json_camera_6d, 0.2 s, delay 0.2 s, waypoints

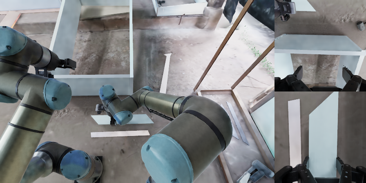R -139 176 941, 0 55 83, -2 -83 55, 62. L -338 -109 686, -1 6 100, -100 3 -1, 88. Camera 936, 0 -56 -83
{"right": {"position": [-0.139, 0.176, 0.941], "rotation": [-1.000, 0.011, -0.011, -0.015, -0.832, 0.554], "gripper": 0.062}, "left": {"position": [-0.338, -0.109, 0.686], "rotation": [0.028, 0.998, -0.061, -1.000, 0.027, -0.011], "gripper": 0.088}}

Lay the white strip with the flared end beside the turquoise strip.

{"right": {"position": [-0.139, 0.199, 0.974], "rotation": [-1.000, 0.012, -0.009, -0.015, -0.831, 0.557], "gripper": 0.022}, "left": {"position": [-0.338, -0.109, 0.686], "rotation": [0.028, 0.998, -0.061, -1.000, 0.027, -0.011], "gripper": 0.088}}
